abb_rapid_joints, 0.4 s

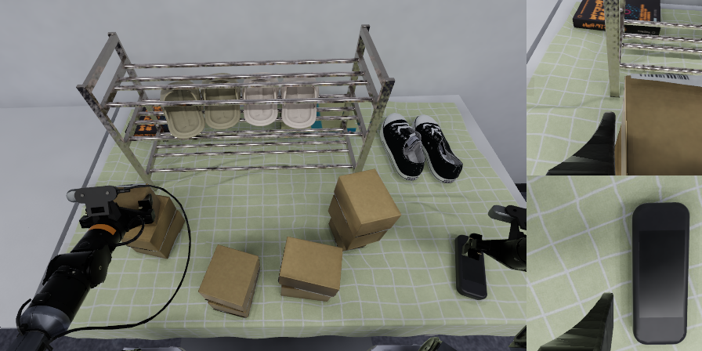R joints -49 84 -47 14 44 -37, 220 -494 97, 26 -8 -96, -33 -94 -1, 95. L joints 4 60 -29 1 3 -2, 320 332 196, 85 9 -51, 10 -99 -1, 80. Camera -5 7 749, 58 3 -82, 0 -100 -3
T_ROB_R: MoveAbsJ [-48.9,84.1,-46.8,14.0,43.7,-37.4], vmax, fine, tool0;
T_ROB_R: g_MoveTo 94.9;
T_ROB_L: MoveAbsJ [4.2,59.6,-29.2,1.3,3.4,-1.5], vmax, fine, tool0;
T_ROB_L: g_MoveTo 80.4;

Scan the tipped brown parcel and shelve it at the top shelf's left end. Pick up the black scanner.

T_ROB_R: MoveAbsJ [-42.9,98.6,-57.0,5.3,47.4,-25.1], vmax, fine, tool0;
T_ROB_R: g_MoveTo 88.3;
T_ROB_L: MoveAbsJ [3.6,67.6,-48.1,-0.7,36.1,0.3], vmax, fine, tool0;
T_ROB_L: g_MoveTo 81.4;
